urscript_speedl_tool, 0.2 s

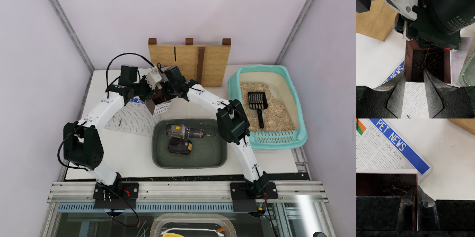R -100 831 634, -55 65 52, 80 25 54, 3. L -148 758 599, 55 61 57, 54 26 -80, 29. Camera 949, -3 86 51, 100 3 0

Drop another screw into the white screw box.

speedl(in_tool([0.000, 0.000, 0.000, 0.00, 0.00, 0.00]), a=5) # right
rq_move(255) # right
speedl(in_tool([-0.066, -0.039, -0.086, 0.13, -0.11, -0.23]), a=5) # left
rq_move(171) # left
